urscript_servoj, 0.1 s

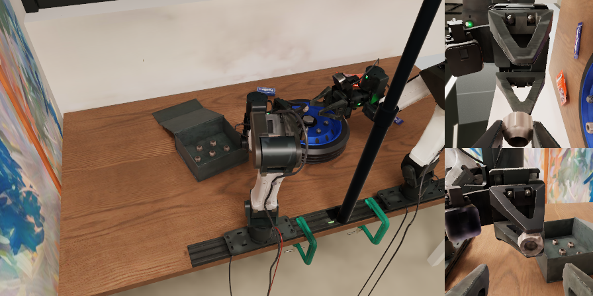R joints 14 88 30 62 -79 6, 257 -24 231, -3 100 -1, 100 3 -4, 52. L joints -15 77 25 51 65 90, 260 29 234, 20 -98 -1, -2 1 -100, 20. Camera -487 511 912, 68 -21 -70, -29 -96 0
servoj([0.2362, 1.5344, 0.5323, 1.0831, -1.3862, 0.1029]) # right
rq_move(117) # right
servoj([-0.2652, 1.3489, 0.4398, 0.8930, 1.1274, 1.5713]) # left
rq_move(202) # left

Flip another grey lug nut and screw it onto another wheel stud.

servoj([0.3134, 1.5588, 0.5679, 1.0510, -1.2994, 0.0763]) # right
rq_move(231) # left
